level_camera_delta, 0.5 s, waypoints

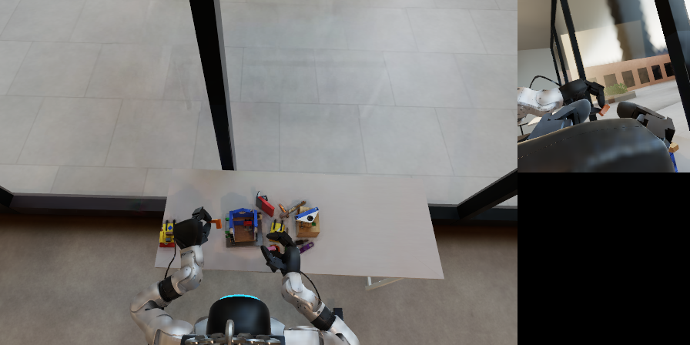R 38 904 229, -81 -35 47, 41 24 88, 31, tips -21 68 129, -22 106 124, -51 43 53. L -143 928 298, 44 72 54, -14 -54 83, 5, tips 19 76 122, 12 81 120, 47 33 51. Camera 1110, 1 89 45, 100 -2 0

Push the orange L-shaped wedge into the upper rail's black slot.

R463506511493504531498t500500500 L555459484543505485495i500501500
